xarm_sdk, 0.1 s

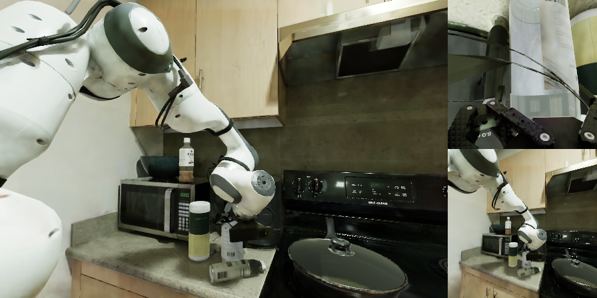R 697 6 149, 65 53 -54, -64 77 0, 88. Camera -33 -312 394, 90 44 5, 44 -90 1
arm.set_servo_cartesian([696.9, 5.7, 148.7, -180.0, 57.0, -140.5])
arm.set_gripper_position(850)

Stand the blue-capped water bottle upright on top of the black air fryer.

arm.set_servo_cartesian([696.2, 6.9, 149.7, -180.2, 57.1, -140.5])
arm.set_gripper_position(813)
